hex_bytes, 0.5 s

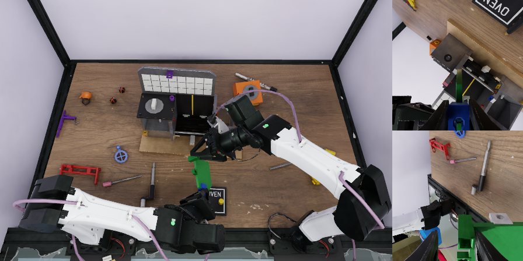R 11 767 379, -79 61 -8, 60 79 7, 30. L 26 812 279, 32 53 79, -80 60 -8, 17. Camera 979, 1 86 51, 100 -1 0

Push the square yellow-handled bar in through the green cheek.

7D793D3D26F697C617ADB7FA7F87FB8037F9802FFF
